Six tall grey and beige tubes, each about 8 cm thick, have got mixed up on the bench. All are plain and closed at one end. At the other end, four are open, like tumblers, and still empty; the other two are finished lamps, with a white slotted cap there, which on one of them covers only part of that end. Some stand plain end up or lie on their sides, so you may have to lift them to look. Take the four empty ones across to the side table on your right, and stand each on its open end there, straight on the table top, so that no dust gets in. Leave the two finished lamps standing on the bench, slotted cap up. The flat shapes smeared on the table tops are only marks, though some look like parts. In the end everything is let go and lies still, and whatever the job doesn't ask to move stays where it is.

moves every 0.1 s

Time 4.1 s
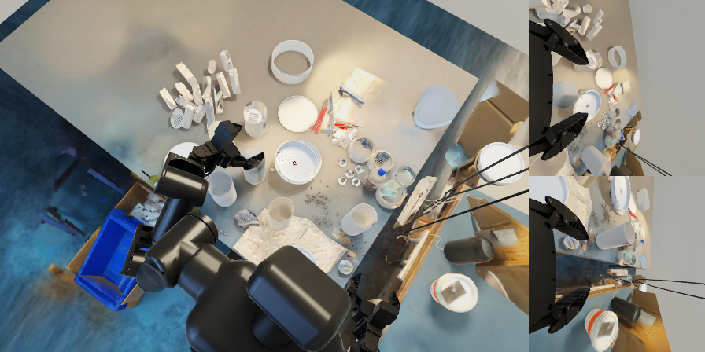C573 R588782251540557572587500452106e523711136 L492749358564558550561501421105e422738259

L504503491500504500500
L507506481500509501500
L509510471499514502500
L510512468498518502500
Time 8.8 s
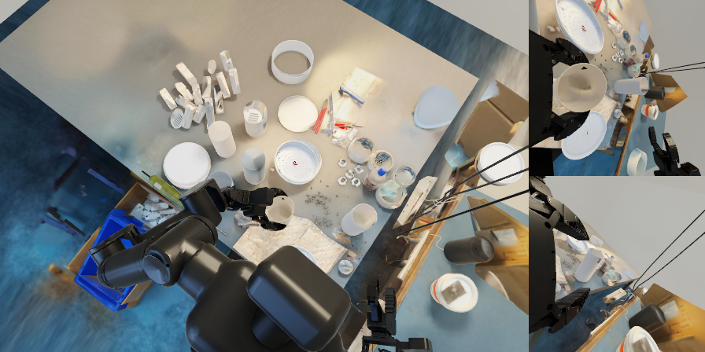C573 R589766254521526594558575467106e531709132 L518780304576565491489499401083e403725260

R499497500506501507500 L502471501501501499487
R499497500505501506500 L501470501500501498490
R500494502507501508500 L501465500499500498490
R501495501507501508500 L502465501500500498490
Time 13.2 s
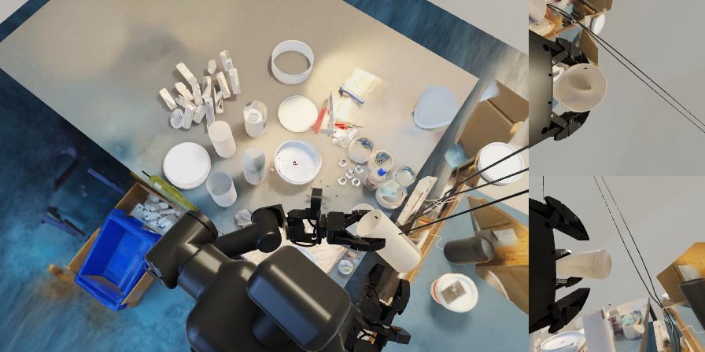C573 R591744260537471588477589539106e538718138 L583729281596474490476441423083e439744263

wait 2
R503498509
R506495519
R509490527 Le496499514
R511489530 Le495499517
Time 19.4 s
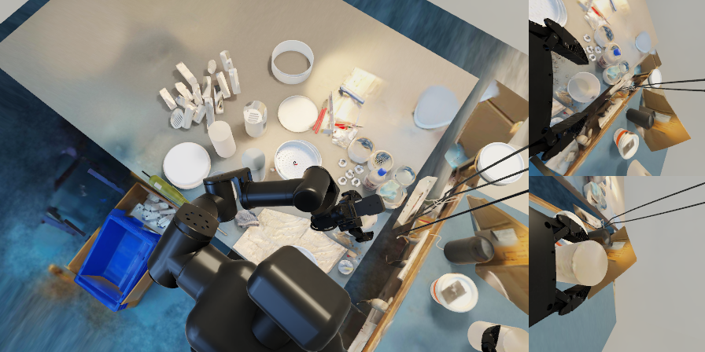C573 R675765213556535575580501440084e569705133 L582771299564576514523499403105e468733304

R502533497500501499490 L501506502501500501500e500494509
R502530498 L500505501e500493510
R501526500 L500504503
R502521500 L500504501
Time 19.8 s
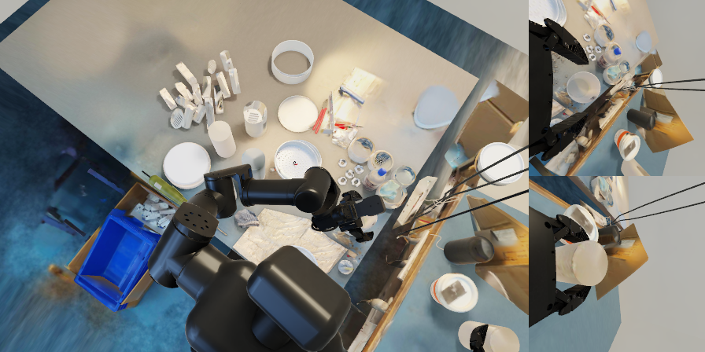C573 R675778212557535574579500439084e570712138 L583773299563576514522500403105e468732306

R503516500 L499503501
R503511500 L499502501
R502508501 L499502501
R502506501 L500502501e499496506
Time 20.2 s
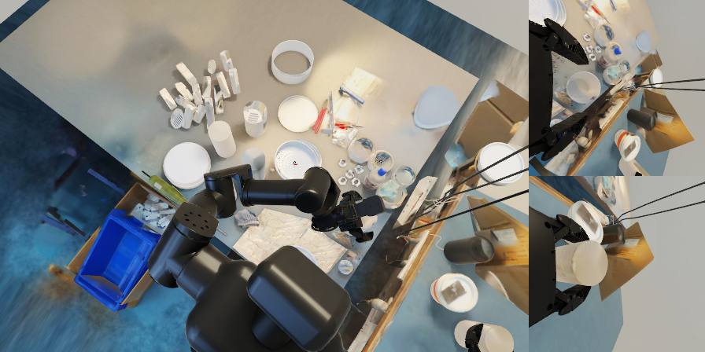C573 R675783212557535574579501439084e571716141 L583773299563576514522500403105e468731307

R502506501 L499502501e499495507
R502504500 L499502503
R502503500 L499502501
R502503500 L500502501
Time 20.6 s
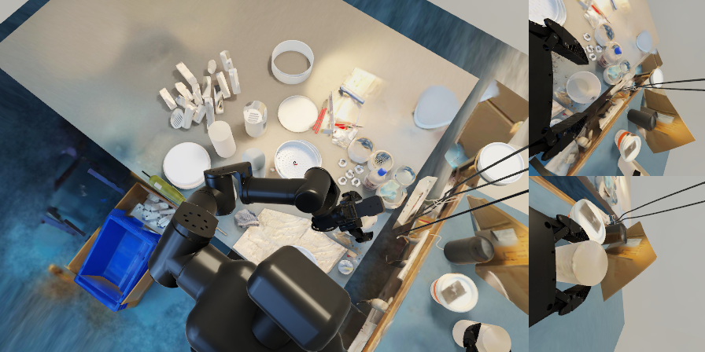C573 R676786212557535574579501439084e571717143 L583774299563576514522500403105e468730308

R502503501 L500502501
R501503501
hold
R502498500
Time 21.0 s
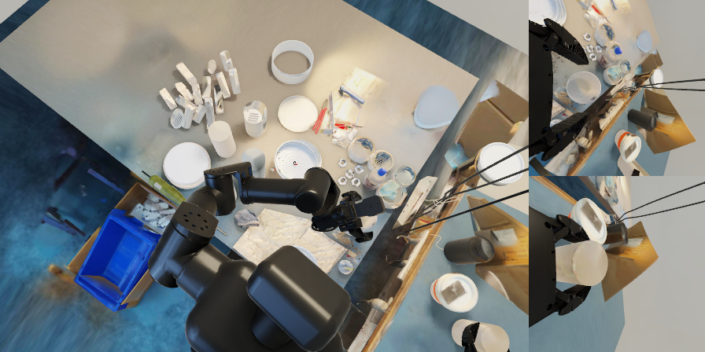C573 R676787212557535574579501439084e571719144 L583774299563576514522500403105e468730308

R502498500
R501498500
R501498500
R501498500
R501498500
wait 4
R501502500
R501504500
R500506500
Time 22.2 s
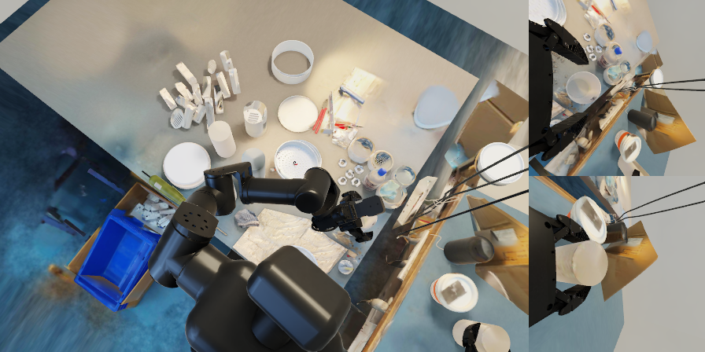C573 R676787212557534574579500439084e571719145 L583774300563576515522500403105e468730308

R499506501
R498508500
R497509500
R497511499
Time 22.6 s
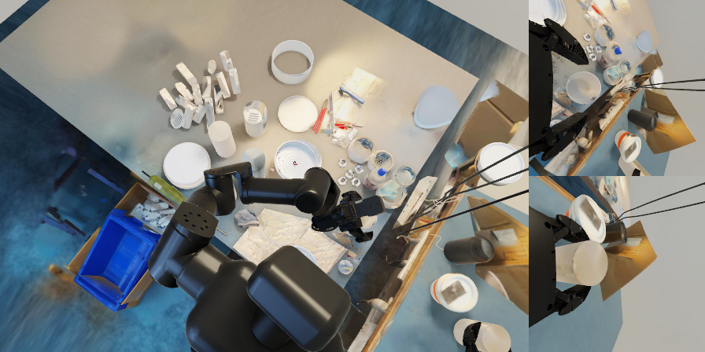C573 R677787212558533575579499439084e572720146 L583774300563576515522500403105e468730308

R500500500500500500490
R500500500
hold
hold
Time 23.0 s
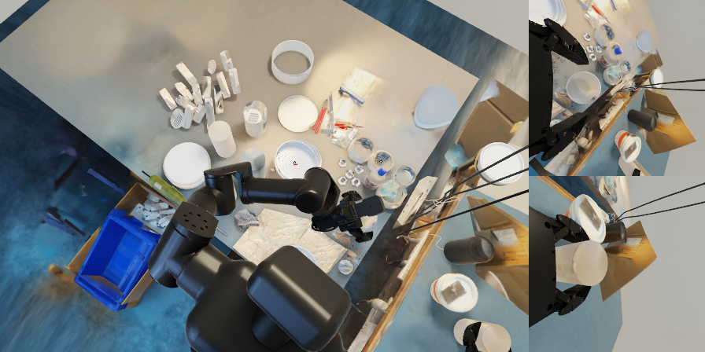C573 R677787212558533575579499439084e572720146 L583774300563576515522500403105e468730308

hold
R500501500500500500523 L501509502
R500501500500500500523 L503518503
R499501499500500500519 L503526502
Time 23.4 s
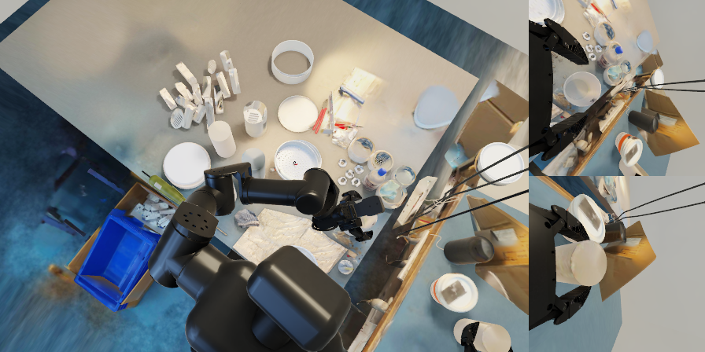C573 R677787213558532575579499439101e572720146 L584778301563576515523500403105e468731308

R499502499500500500509 L504529501
R497495497 L503527500
R495487495 L503523499
R494480493 L503515498
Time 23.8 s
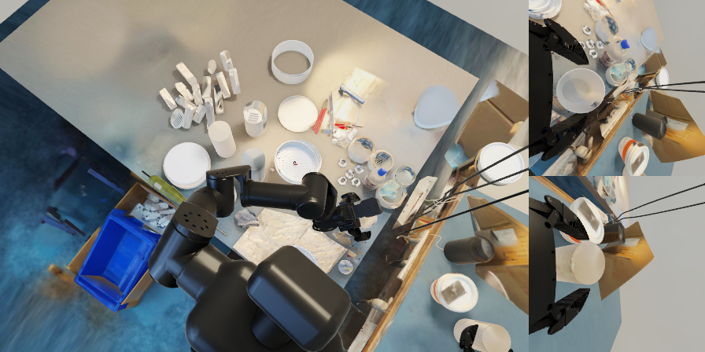C573 R676784211558532575579499439107e570718143 L585788302563576515523501403105e468731307

R494476492 L502509497
R495481493 L502503498499500500460
R496486495 L501501498499500500460
R494485495 L501489498500500500465
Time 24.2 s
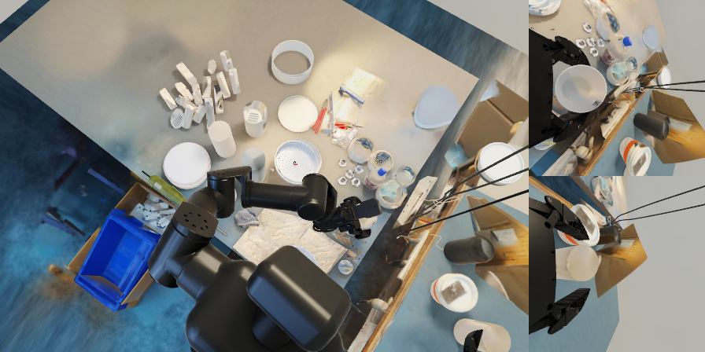C573 R674776209558532575579499439106e568712137 L585790301562577515523501403084e468731307

R494480494 L501478499500500500479
R487482502 L504466499499501498484
R480486511 L506458501500500497484
R481492512 L505466502500500498484
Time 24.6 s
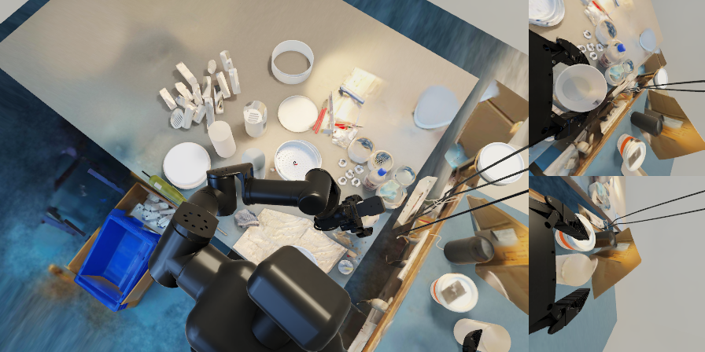C573 R670770210558532575579499439106e564707133 L584781301561578515523501403083e469730308

R480493514 L506467500497499497490
R476491519 L504464501495497496490
R472491523503500505500 L505471501490495492490
R472491523506500510500 L504484500486493490490
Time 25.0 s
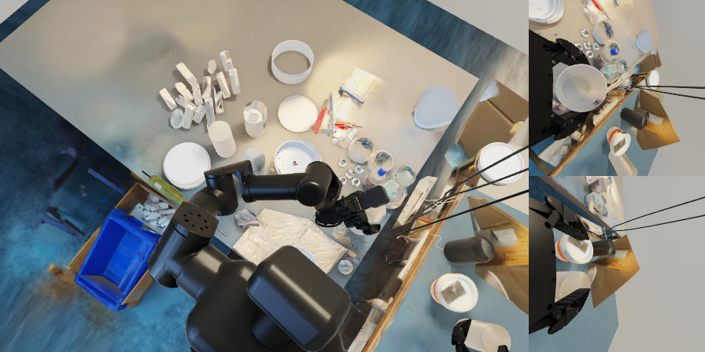C573 R661767217558533575579502438106e560705130 L586769301566575511526491404083e469730308

R473491522508500513500 L500493500484492492490
R474491521509501515500 L501492500484492491490e480506496
R475492521510501516500 L502490501485492491490e480506495
R475492521510501516500e491501499 L500492501485493492490
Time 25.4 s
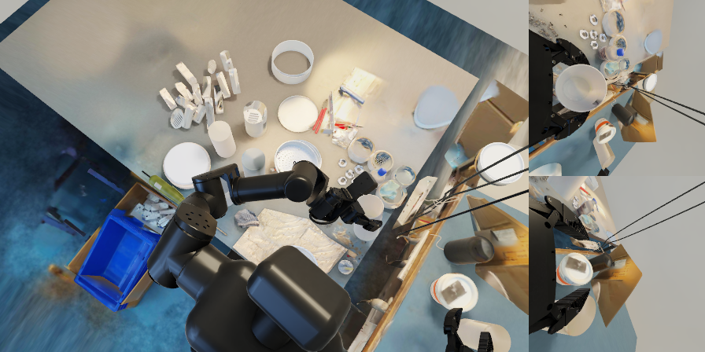C573 R651763226551534579574528439106e558702128 L586767301573569503534467412083e461733306

R475492521510501516500e490503500 L501490499484493491490
R476491521510501516500 L501491500485492491490
R477491522510501515500 L502491499485492491490
R476492521510501515500 L502491499484493491490
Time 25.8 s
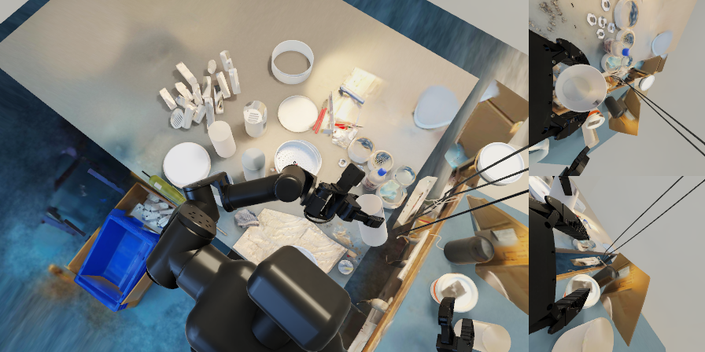C573 R641760235545534583564553444106e555703128 L586764300580559496537445426083e455737300

R475493521510501516500 L502491500485493491490
R476493522510501516500 L502491500485492491490
R476492522510501516500 L502491498484492491490
R475492522510501516500 L503491498485493491490
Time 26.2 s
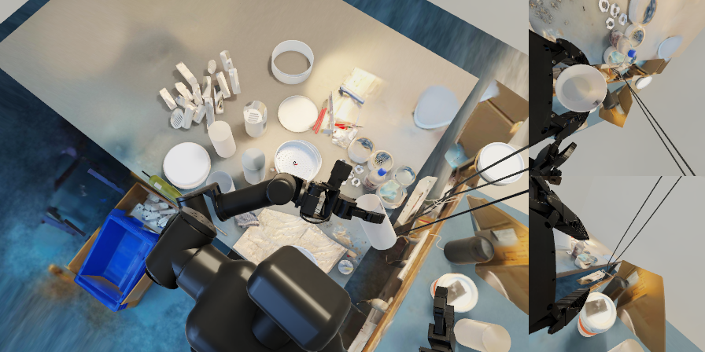C573 R630757244538531587544577454106e553705129 L587762300588547493536424446083e450740293

R475493522510501516500 L503491499485493491490
R475493523510501516500 L503491499485493492490
R476493523510502516500 L503492499485493492490
R476493523510501516500 L504491499485493491490
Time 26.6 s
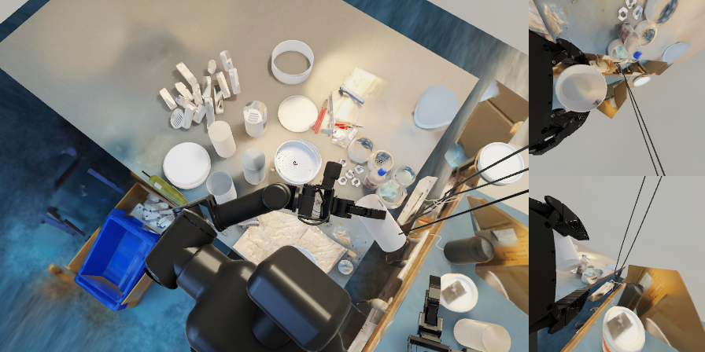C573 R620754253533526591523591465106e550709131 L588759299593535494532411467083e447742285

R476493522510501516500 L503492499485493491490
R477493522510501516500 L503491499485493491490
R476493523510501516500 L503492500486492492490e495502489
R478493522509501514500e487516511 L504492499487493492490e495501493
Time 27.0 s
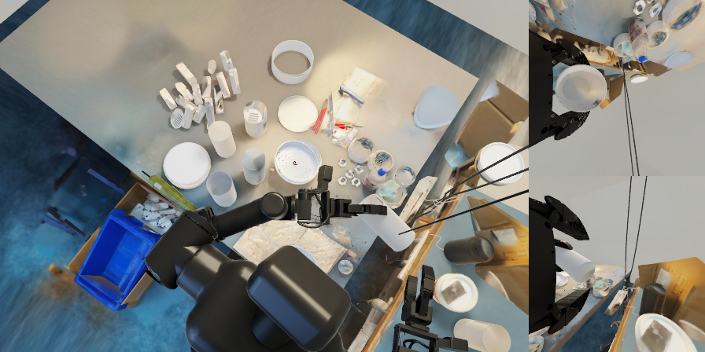C573 R612752261530521593503597477106e548713133 L589757300597525498525404487083e446744279

R486495515506501509500e490512508 L502495497492497495490
R489496513504501505500 L502495497493497496490
R489496513503500505500 L503492500492496495490
R488496513503500505500 L503493499492496495490e498500499
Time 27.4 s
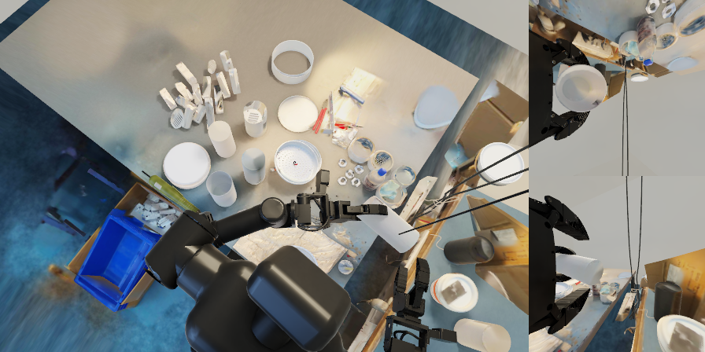C573 R607751267529518594492598484106e544717136 L590756298598519500519402500083e446744275

R492497510502500503500 L502494501494497495490e496499504
R494498508 L503492498496499496490
R496498507 L505490498496498497490
R496498507 L505489498496498497490
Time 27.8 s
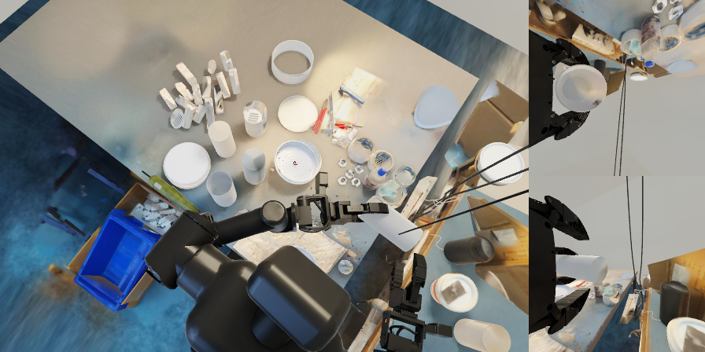C573 R604750270528517594490598485106e544719138 L591756298599516502516402508083e445744275

R497499506 L505489496496498496490e500499504
R497499505 L505489498497498496490e499499507
R497499505 L505489497498499497490
R498499505 L504489498498499497490
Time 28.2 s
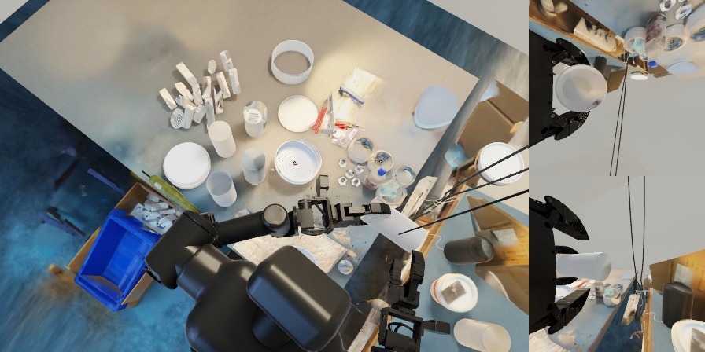C573 R603750272528517594490598485106e543720139 L592754297599513504513402513083e445744276

R499499503 L503491499
L501493499e500499505
L501493500e499499505
L501493501
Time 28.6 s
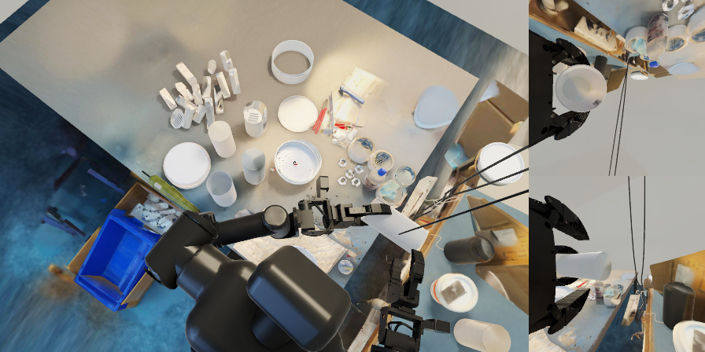C573 R603750272528517594490598485106e543720139 L592754297599513504513402514083e445744277

L502492501
L501494501
L501496500
hold
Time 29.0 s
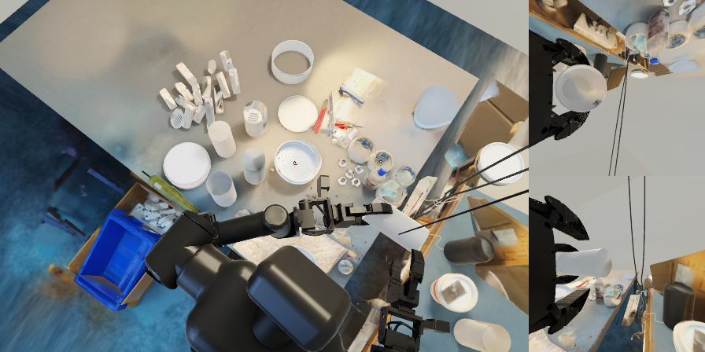C573 R603750273528517594490598485106e543721140 L593752297599512504511402514083e446744277

hold
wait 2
R503501509
R506503518501500501500
R509504526
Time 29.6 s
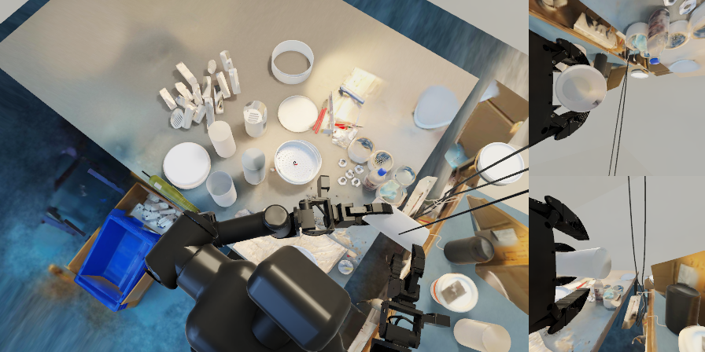C573 R605750277528517594489598486106e545724143 L593752297599511504511402514083e446744277

R510505530 Le498498509
R508503528 Le497498511
R507503523
R505503515
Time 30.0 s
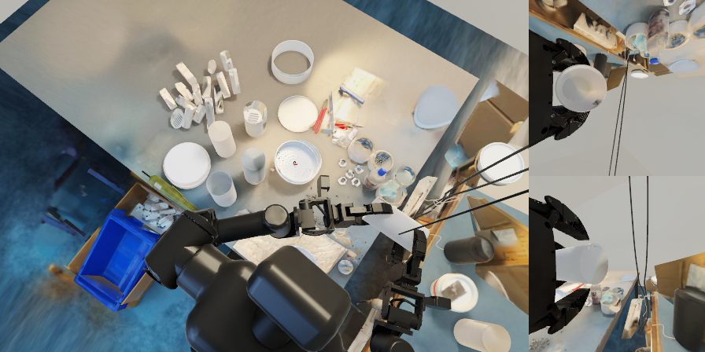C573 R607752287528516595489598486106e550730151 L593752297599512504511402514083e445744279

R503502509
R501502503500499500460
R501502500500499500460
R501501500500500500465
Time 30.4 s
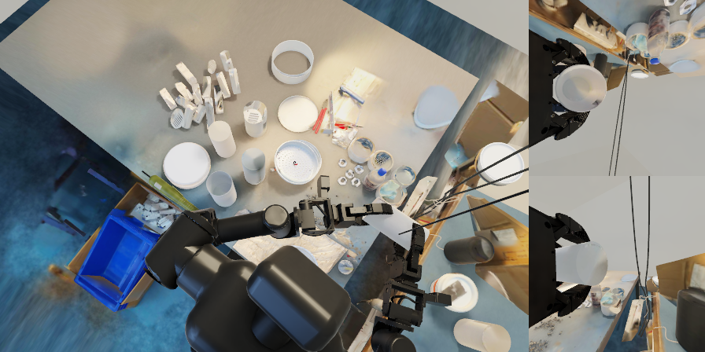C573 R608752289527516595489598486085e551732152 L593752297599511504511402514083e445744279

R501500500500500500480
R501500499500500500484
R501500499500500500484
R501500499500500500484
L499500501500500500524
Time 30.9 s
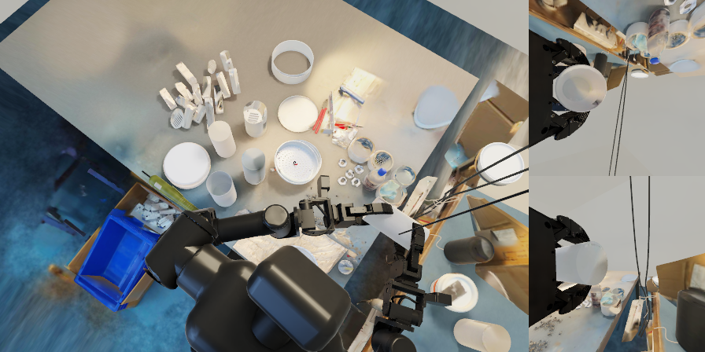C573 R608752289527516595489598486083e551732152 L593751297599511504510402514083e445743280

L499501501500500500524
L499501500500500501520e498498508
L499503500500500501509e497498509
R508499495 L491501498
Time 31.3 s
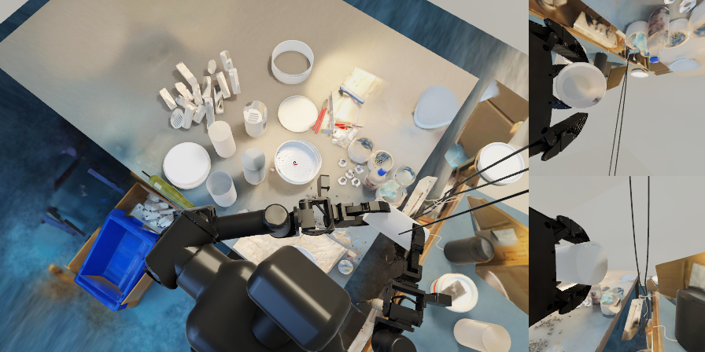C573 R609753288527517595489598486083e552731152 L592751297599511504510401514105e443743282

R515499490 L482500499
R522500482498501497490 L472500499
R523500478497500495490 L467499498
R520502473495499491490 L468490498
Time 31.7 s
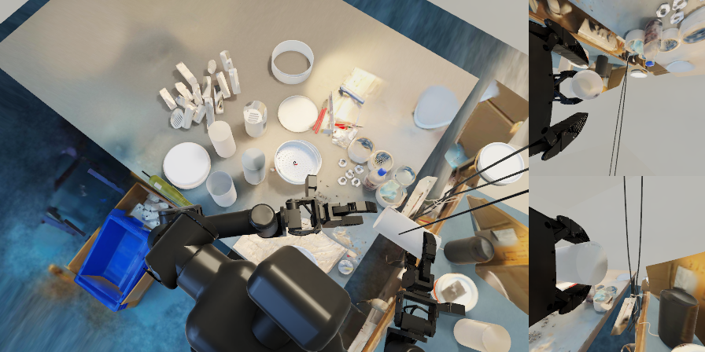C573 R616752282528518594492598484083e555728149 L583750297599511504510401513105e435741281

R517503470493499488490 L472480498
R509503481495499493490 L484484499
R506500484496499494490 L492481500e493498497
R507500481495499491490 L493473502
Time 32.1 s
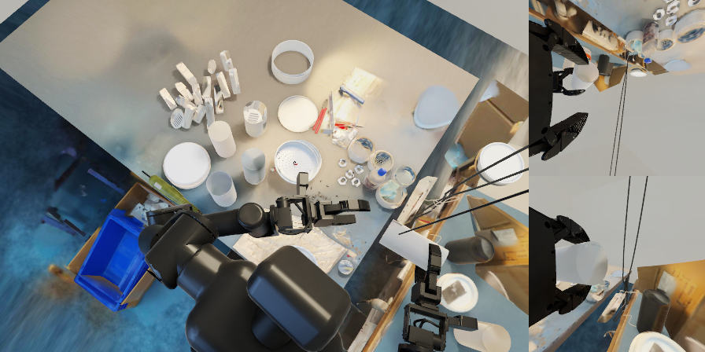C573 R621754272529522593507596475083e557722142 L575741296599512504511401513105e427738281

R508501480495499491490 L494469502
R508500479495499491490 L487475507
R509501475494499489490 L480477511
R507501481495499492490 L483484511
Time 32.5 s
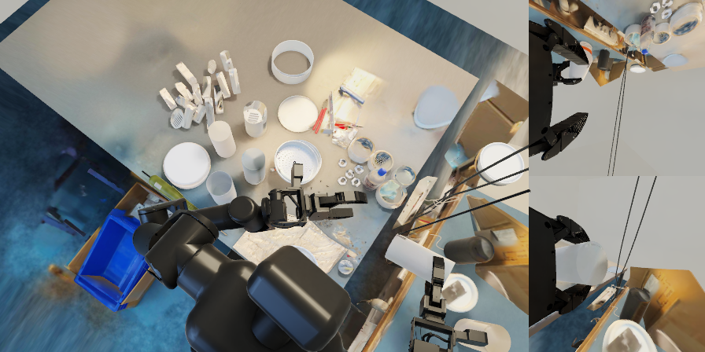C573 R625755263532526591521592467083e557716137 L570730300599511504510401513105e423736283

R508501479494499491490 L481487511
R510500474493498488490 L476487513
R512503469492499487490 L472487516503500503500e475482508
R512503469492499487490e491486489 L472488516505501504500e474479510
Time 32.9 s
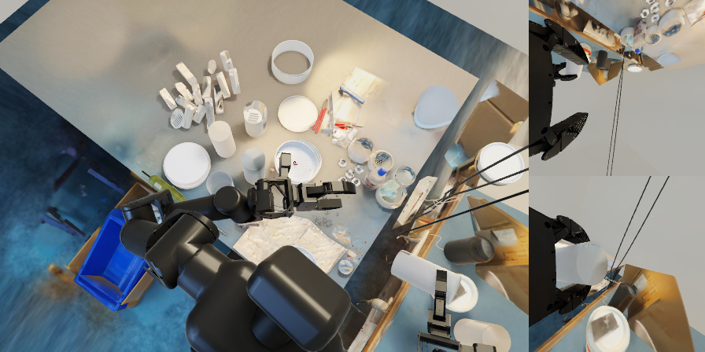C573 R629756252534530589537583458083e556710132 L560724305599513504512401511105e414729287

R512502469492499487490 L471489517509502506500
R512502469492499487490 L471491517512502509500
R512502469492500487490 L470493517513502510500
R512503469493500488490 L470495517514503510500
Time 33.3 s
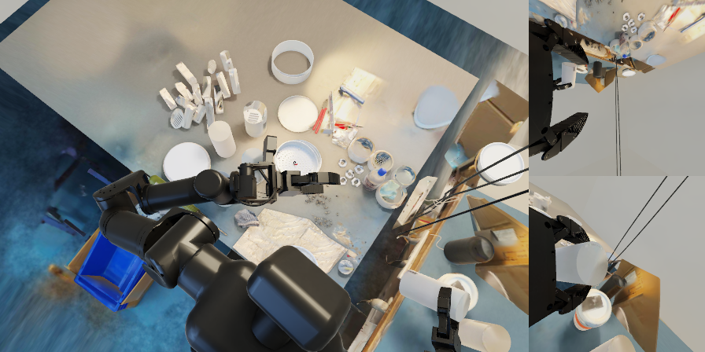C573 R634757240539533586553568450083e552704129 L548720313597524504524403493105e403716293

R512502470493499488490 L470499517514503510500
R513503469492499488490 L470502518514503510500e480470501
R513503469492500488490 L470506518514503510500e483479493
R512504469492500487490 L470508520514502509500
